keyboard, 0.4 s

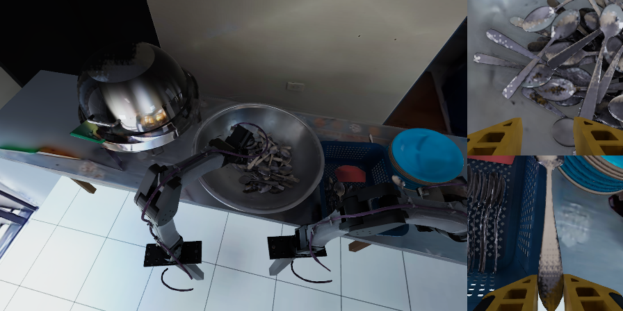R 593 769 262, 20 82 53, 97 -24 1, 14. L 3 811 527, 15 83 53, 97 -3 -23, 33. Camera 961, -2 84 54, 100 2 0

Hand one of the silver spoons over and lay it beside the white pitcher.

R> d34 f14 s28 i1 e2 l1 x14 L> d3 f8 s5 i2 e3
